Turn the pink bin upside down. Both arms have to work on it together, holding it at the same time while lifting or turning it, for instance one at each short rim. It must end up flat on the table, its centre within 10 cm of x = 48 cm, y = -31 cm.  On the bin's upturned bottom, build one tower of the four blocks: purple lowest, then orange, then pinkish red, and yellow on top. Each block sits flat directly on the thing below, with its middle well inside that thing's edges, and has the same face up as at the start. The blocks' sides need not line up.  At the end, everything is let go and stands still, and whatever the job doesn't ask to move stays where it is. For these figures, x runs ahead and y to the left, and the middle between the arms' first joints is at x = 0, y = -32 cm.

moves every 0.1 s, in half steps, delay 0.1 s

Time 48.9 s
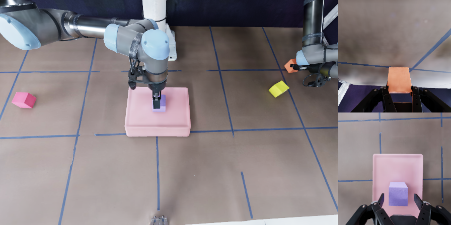C564 R497658340499600501496499600088 L704688430483566573403500476054

R501470497 L503486501
R501472497 L501488502
R503474497 L501488502
R503474497 L501488502
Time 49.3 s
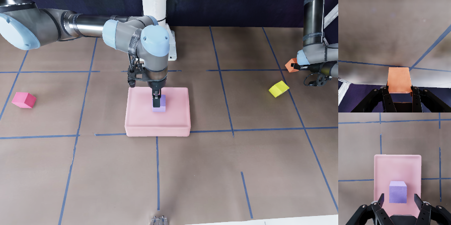C564 R497656340499600501496499600088 L704687430483566573403500476054

R503476497 L501490502
R501478497 L503490501
R501480497 L503490501
R501482497 L503492501
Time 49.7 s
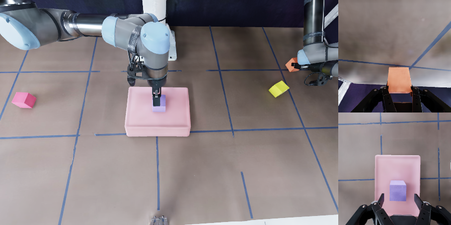C564 R497653340499600501496499600088 L704686430483566573403500476054

R501482497 L503492501
R501484497 L501492502
R501484497 L501494502
R501484497 L501494502
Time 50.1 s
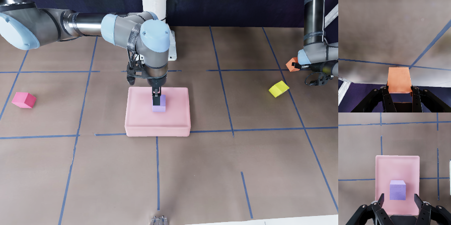C564 R497652340499600501496499600088 L704685430483566573403500476054

R503486497 L501494502
R503486497 L503494501
R503486497 L503494501
R501486497 L503494501
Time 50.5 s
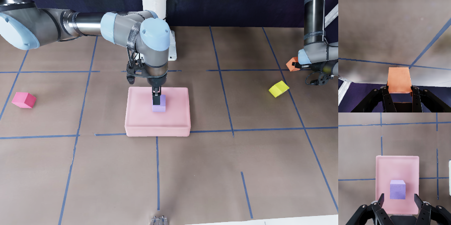C564 R497651340499600501496499600088 L704684430483566573403500476054

R501486497 L501494502
R501486497 L501496502
R501486497 L501496502
R501486497
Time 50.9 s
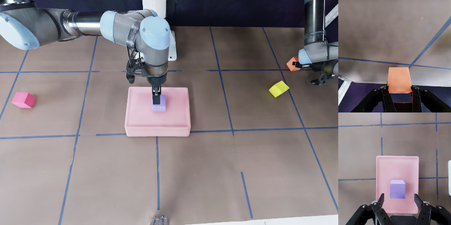C564 R497650340499600501496499600088 L704684430483566573403500476054

R501488497
R501490497
R503492497
R503494497
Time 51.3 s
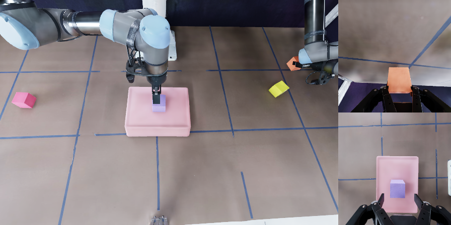C564 R497649340499600501496499600088 L704683430483566573403500476054

R503496497
R501498497
hold
hold
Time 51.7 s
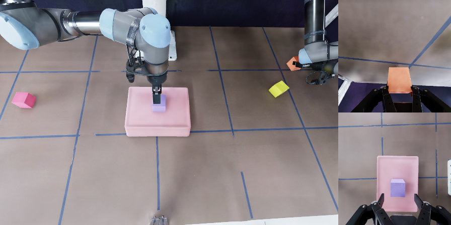C564 R497648340500600500496500600088 L704683430483566573403500476054

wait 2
R489508496
R462524482
R415552460
R356584438501500502500
R293610419
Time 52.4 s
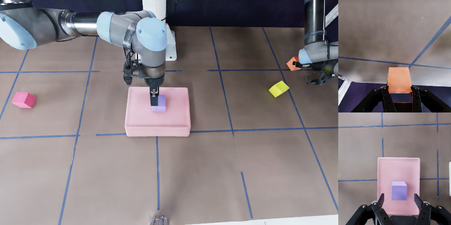C564 R491652337500600500496500600088 L704683430483567573403500476054

R321592433
R273604428499502503500
R223610428
R267588444
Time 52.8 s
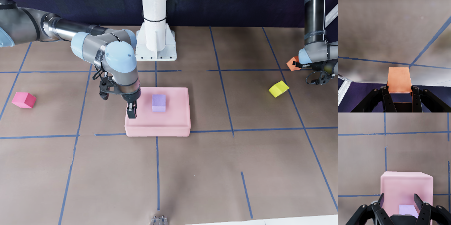C564 R467664328499600500496499600088 L704683430483567573403500476054

R212596448
R281568468
R224574475501502502500
R287552485
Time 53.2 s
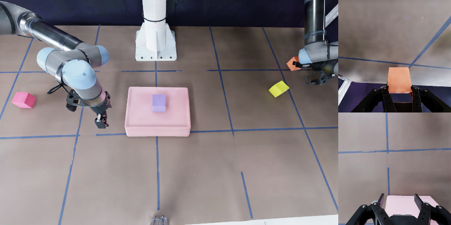C564 R436675322498600500497500600088 L704683430483566573403500476054

R222558498
R286542503
R224542521
R287530522
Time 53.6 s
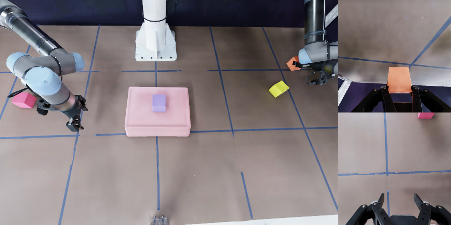C564 R407681321498600501497499600088 L704683430483566573403501476054

R233528543
R294518539
R250516562501502497500
R224508587
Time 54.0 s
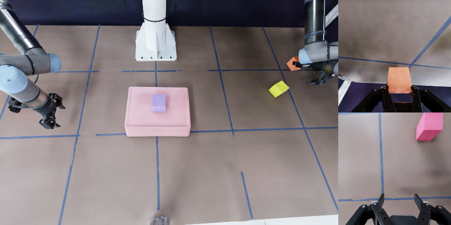C564 R381684324497600501497499600088 L704683430483566573403501476054

R274504578
R263498598
R274492608499502498500
R284488615
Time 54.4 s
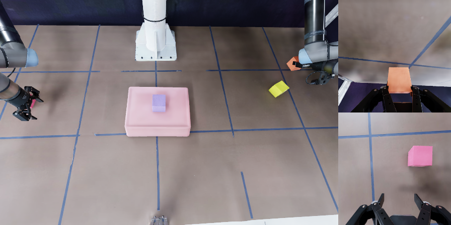C564 R349685335499600501498499600088 L704683430483567573403500476054

R311486612499502498500
R356486590
R408490564
R447492538
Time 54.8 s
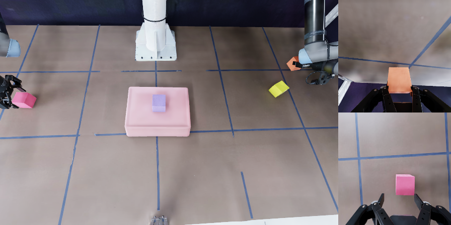C564 R327684347499600501499499600088 L704683430483566573403500476054

R475496522
R488498512
R494498507
R497500503
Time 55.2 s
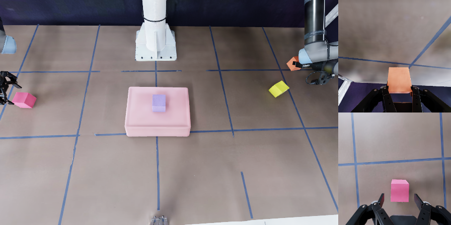C564 R324683349499600501499499600088 L704683430483566573403500476054

hold
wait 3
L492492486
L472472449500502500490
L442440396
